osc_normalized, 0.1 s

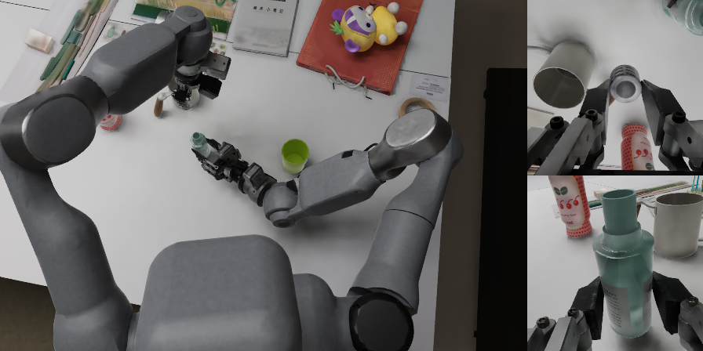R 476 101 74, 67 68 -29, 71 -70 0, 41. L 559 120 167, 6 17 -98, -95 33 -1, 26. Camera 22 -45 1159, 31 -1 -95, -7 -100 -1

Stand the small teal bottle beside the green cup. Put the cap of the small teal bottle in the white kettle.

[-0.102, -0.141, 0.017, 0.009, -0.012, 0.018, 1.00, 0.119, 0.007, -0.032, 0.047, -0.023, -0.150, 1.00]
